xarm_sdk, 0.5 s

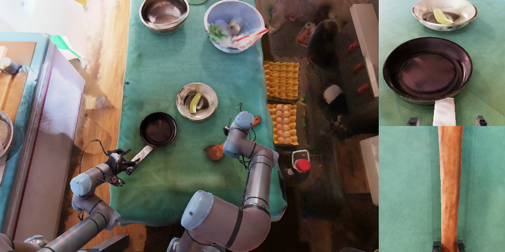R 593 -445 31, -5 5 -100, -82 -58 1, 18. L 505 49 125, 50 -50 -71, -71 -71 1, 60. Camera 288 -206 1283, 30 -2 -95, -3 -100 1
right.set_servo_cartesian([592.6, -444.8, 30.7, 179.5, 3.9, -54.9])
right.set_gripper_position(174)
left.set_servo_cartesian([504.7, 49.3, 125.4, 179.6, -45.1, -44.8])
left.set_gripper_position(581)

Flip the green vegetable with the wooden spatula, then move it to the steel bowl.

right.set_servo_cartesian([592.7, -443.9, 19.3, 179.5, 4.2, -54.8])
right.set_gripper_position(35)
